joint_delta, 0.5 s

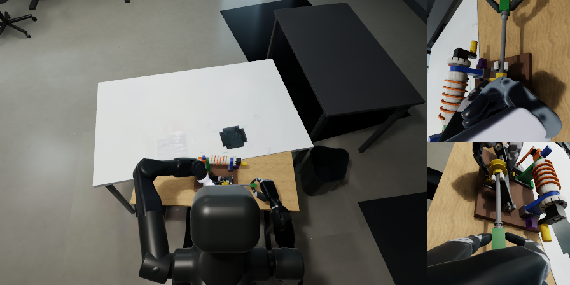R joints 1 -16 2 -25 -39 4 22, 390 -173 81, 37 74 -56, 86 -4 51, 16, tips -22 108 163, -23 145 179, -27 98 112, -47 103 114, -64 103 107. L joints -89 30 -107 6 134 6 52, 397 -33 83, 60 -54 -59, -72 -4 -70, 34, tips 48 107 158, 50 165 163, 42 111 103, 62 113 95, 77 117 89. Camera -90 27 1272, 52 -1 -85, -1 -100 0

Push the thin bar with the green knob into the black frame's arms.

R496525512492471509508484t500500500i500500500m500500500 L500500500500500499500466t500499500i500500500
